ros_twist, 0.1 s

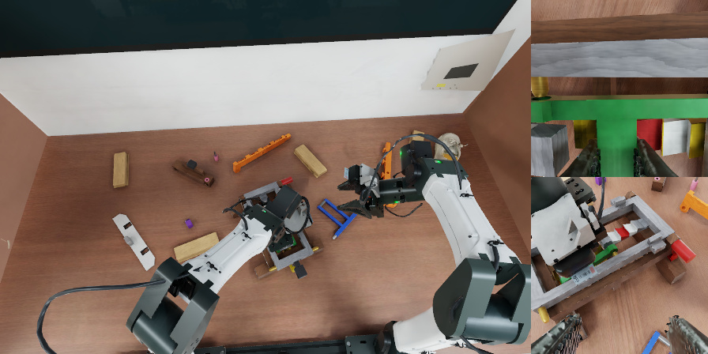R 343 -169 213, 19 79 -58, 97 -24 0, 50. L 312 -8 80, 25 -17 -95, -93 -33 -19, 20. Camera 57 43 865, 48 -3 -88, -7 -100 -1

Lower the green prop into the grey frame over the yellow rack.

right_twist: {linear: {x: 0.000, y: 0.000, z: 0.000}, angular: {x: 0.00, y: 0.00, z: 0.00}}
right_gripper: {position: 0.050}
left_twist: {linear: {x: 0.009, y: -0.015, z: 0.001}, angular: {x: -0.02, y: -0.07, z: -0.05}}
left_gripper: {position: 0.000}
